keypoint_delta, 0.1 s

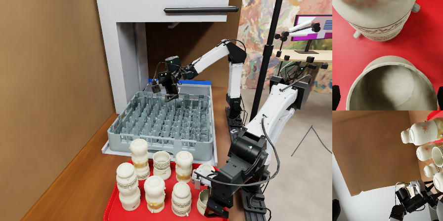R -15 347 786, -34 10 -94, 27 96 1, 94. L 133 566 389, -39 91 12, 27 -1 96, 94. Camera 624, -1 49 87, 100 2 0

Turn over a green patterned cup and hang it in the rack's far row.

R500500500 L500500500499500496501501505
